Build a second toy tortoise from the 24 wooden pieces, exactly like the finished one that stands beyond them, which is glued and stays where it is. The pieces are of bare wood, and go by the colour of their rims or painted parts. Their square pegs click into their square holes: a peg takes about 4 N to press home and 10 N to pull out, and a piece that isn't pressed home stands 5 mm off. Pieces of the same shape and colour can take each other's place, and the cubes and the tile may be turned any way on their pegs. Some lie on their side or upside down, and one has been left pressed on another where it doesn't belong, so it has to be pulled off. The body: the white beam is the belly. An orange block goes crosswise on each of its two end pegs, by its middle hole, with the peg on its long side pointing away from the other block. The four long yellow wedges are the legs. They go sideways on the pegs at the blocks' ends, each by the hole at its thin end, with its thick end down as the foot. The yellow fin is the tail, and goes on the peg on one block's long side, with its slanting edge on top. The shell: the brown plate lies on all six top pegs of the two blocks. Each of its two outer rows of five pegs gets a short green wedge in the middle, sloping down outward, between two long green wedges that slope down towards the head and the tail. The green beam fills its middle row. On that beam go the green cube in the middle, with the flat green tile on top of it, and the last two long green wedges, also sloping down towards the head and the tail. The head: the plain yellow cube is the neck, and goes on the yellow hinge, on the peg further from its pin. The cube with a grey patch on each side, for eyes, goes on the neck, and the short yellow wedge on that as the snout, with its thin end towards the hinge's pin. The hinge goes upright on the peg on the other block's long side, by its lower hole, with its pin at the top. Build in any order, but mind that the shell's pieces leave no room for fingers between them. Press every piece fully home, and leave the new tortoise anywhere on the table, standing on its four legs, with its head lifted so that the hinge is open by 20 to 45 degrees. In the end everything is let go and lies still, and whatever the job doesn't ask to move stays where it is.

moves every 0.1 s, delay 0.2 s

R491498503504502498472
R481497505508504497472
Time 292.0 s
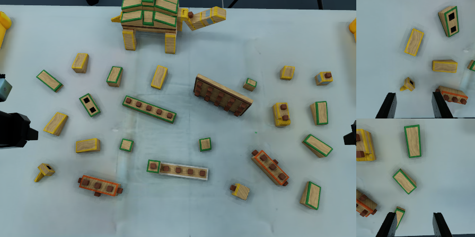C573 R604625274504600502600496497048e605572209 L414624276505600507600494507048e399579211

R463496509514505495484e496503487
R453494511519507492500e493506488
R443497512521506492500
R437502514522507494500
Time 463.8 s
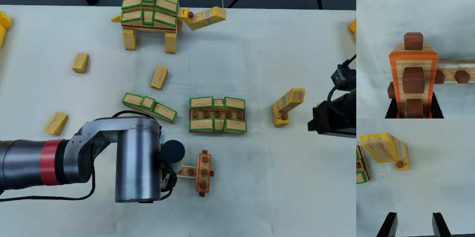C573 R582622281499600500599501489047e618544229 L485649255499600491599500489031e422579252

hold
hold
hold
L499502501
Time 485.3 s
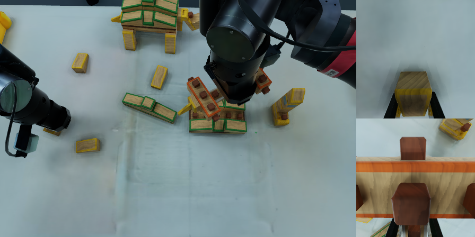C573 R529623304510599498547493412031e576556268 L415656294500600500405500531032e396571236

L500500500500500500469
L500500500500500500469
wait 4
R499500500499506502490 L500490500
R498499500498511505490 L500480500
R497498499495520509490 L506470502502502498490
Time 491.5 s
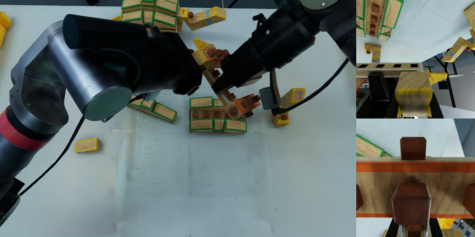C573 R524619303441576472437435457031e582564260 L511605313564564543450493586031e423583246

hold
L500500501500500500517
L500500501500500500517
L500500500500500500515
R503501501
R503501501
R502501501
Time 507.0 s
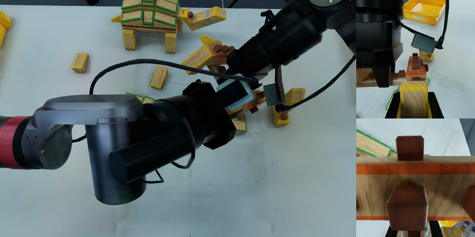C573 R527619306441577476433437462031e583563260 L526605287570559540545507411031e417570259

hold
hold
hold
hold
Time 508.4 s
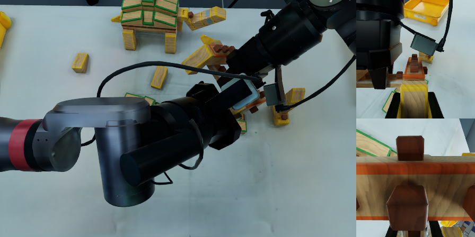C573 R527619306441577476433437462031e583563260 L528606287569560541548504412031e420572259

L503502501
L503502501
L502501500
hold
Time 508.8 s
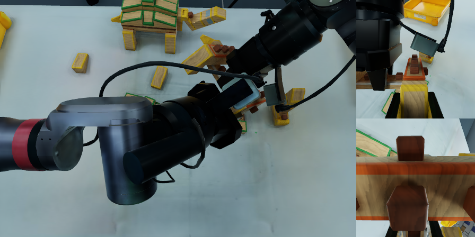C573 R527619306441577476433437462031e583563261 L528607288569560541548504412031e420573259

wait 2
L502502501
L504504503
L504504503
L503504503
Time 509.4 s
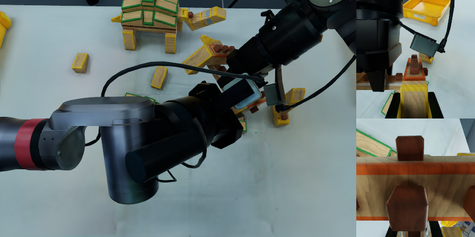C573 R528619307441577476432437462031e583563261 L529607288569560540548504412031e421573259

R497498499 L502503502
R496498499 L500502502
R496497498 L499501501
R495497498 L498500501
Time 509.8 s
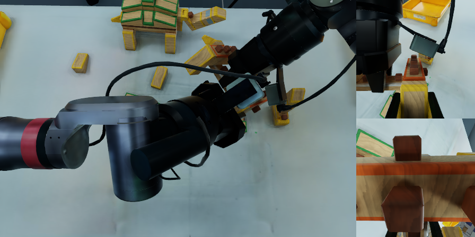C573 R529620307442578476432438462031e583563260 L530608288569560540548504412031e422573259

R495497498 L498500501
R496498499 L498501501
R496498499 L499501501
R496498499 L499501501
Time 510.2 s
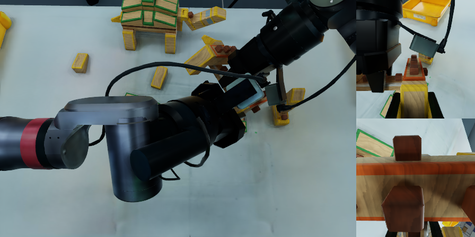C573 R528620307442578476432438462031e583563260 L530608288569560540548504412031e422573259

R496498499 L499501501
R496498499 L499501501
R496498499 L499501501
R496498499 L499501501
R496498499 L499501501
R496498499 L499501501
R496498499 L499501501
R496498499 L499501501
R496498499 L499501501
R496498499 L500502502
R496498499 L501503503
R496498499 L501503503
R495497498 L500502502
R495497498 L498501501
R495497498 L497500500
R495497498 L497500500
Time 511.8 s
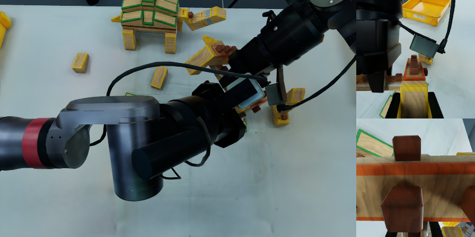C573 R529620307442578477432438462031e583563260 L530608288569560540548504412031e422573259

R496497498
R496498498
R497498499
R497498499
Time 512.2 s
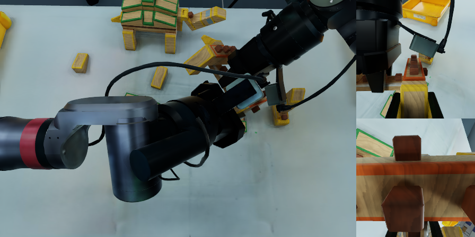C573 R528620307442578476432438462031e583563260 L530608288569560540547504412031e422573259

R497498499
R497498499
R497498499
R497498499
R497498499
R497498499
R497498499
R497498499
R497498499 L500502502
R497498499 L501502502
R497498499 L501503503
R497498499 L502504503
R496497499 L501503503
R495497498 L500502503
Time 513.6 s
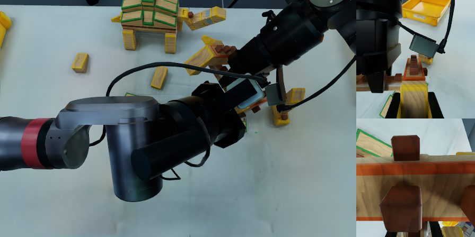C573 R529620307442578476432438462032e583563260 L530608288570560540547504412031e422573259

R495497498 L497500502
R495497498 L496499501
R496497498 L496499501
R497498499 L498500501
R497499499 L498501502
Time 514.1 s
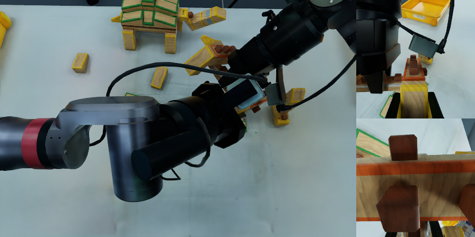C573 R528620307442578476432438462032e583563260 L530608288569560540547504412031e422573259

R498499499 L498501502
R498499499 L499501502
R498499499 L499501502
R498499499 L498501502
R498499499 L498501502
R498499499 L499501502
R498499499 L499501502
R498499499 L499501502
R498499499 L499501502
R498499499 L498501502
R498499499 L494497499
R498499499 L490493497
L489491497
R502500501 L491492497
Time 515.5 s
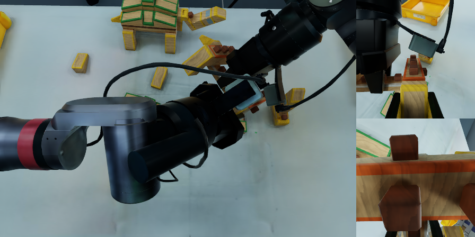C573 R527619306441577476433436462032e583563260 L529607287569560540547504412031e421573259

R502500501 L495496499
R502501501 L497499500
R502501501
hold
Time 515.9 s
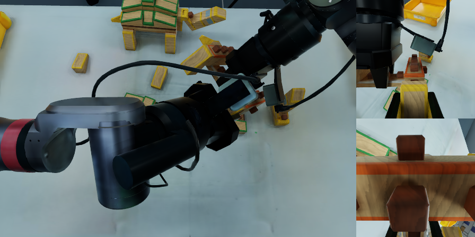C573 R527619306441577475433436462031e583563261 L526605286569560540547505412031e418572259

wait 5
L502502500
L505504500
L505504500
L504503499
L503503500
L503503500
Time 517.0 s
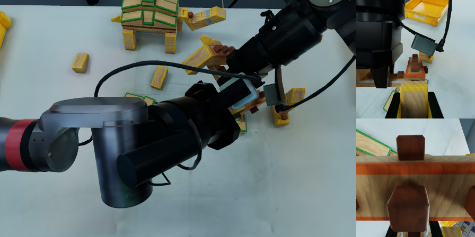C573 R527619306441577476433437462031e583563261 L527606287569560541548504412031e419572259

L503503500
L503502500
L503502501
L503503501
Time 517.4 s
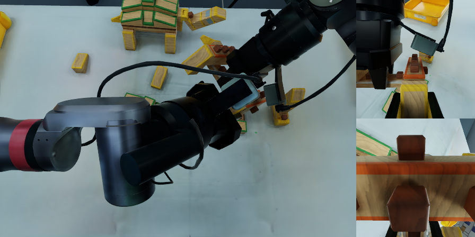C573 R527619306441577476433437462031e583563260 L528606287569560541548504412031e420572259

L503502500
hold
hold
hold
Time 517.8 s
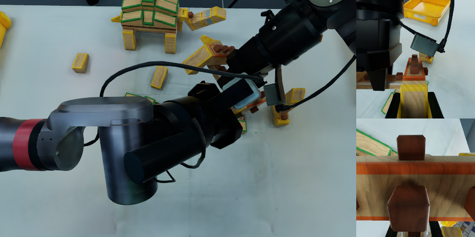C573 R527619307441577476433437462031e583563261 L528607288569560541548504412031e421573259

L502502501
L503503502
L504504502
L504504502
R498499499 L502503502
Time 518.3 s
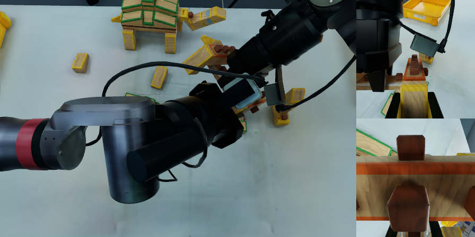C573 R528619307441577476433437462031e583563260 L529607288569560541548504412031e421573259

R497498499 L501502502
R496498499 L499501501
R496498499 L498500500
R496498499
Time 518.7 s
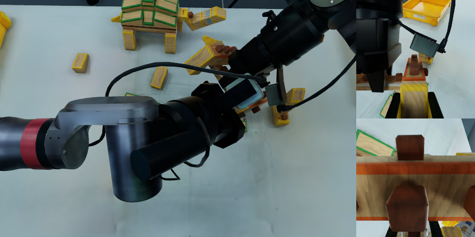C573 R528620307442578476432438462031e583563260 L530608288569560540548504412031e422573259

R496498499
R497498499
R497498500
R497499500
R497499500
R498498500
R498498500
R498498500
R498498500
R498498500
R498498500
R498498500
R498499500 L501502502
R498499500 L502503502
R497498499 L502503502
R497498499 L501502502
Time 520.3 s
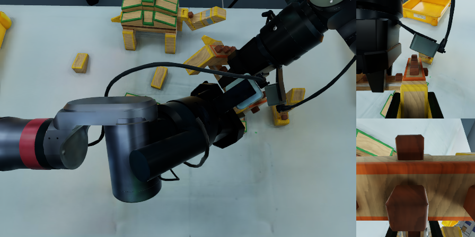C573 R528620307442578476432437462031e583563260 L530608288569560540548504412031e422573259

R497498499 L499500501
R497498499 L497499501
R497498499 L498499501
R498499499
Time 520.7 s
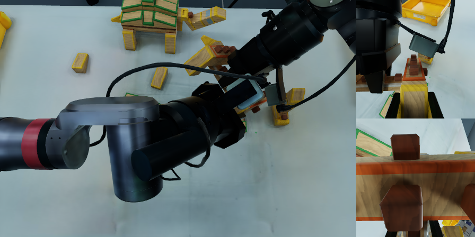C573 R528620307442578476432437462032e583563260 L530608288569560540548504412031e422573259

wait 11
L500501502
L501502502
L501502503
R498499500 L502503503
R498499499 L501502503
R497498499 L500502503
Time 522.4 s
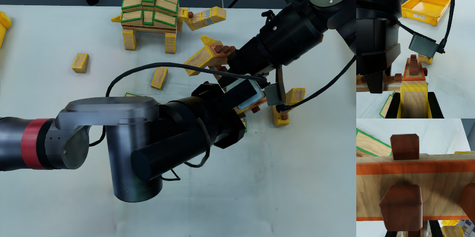C573 R528620307442578476432437462032e583563260 L530608288569560540548504412031e422573259

R497498499 L498500502
R497498499 L496498500
R497498499 L497498500
R498499500 L498500501
R500499500
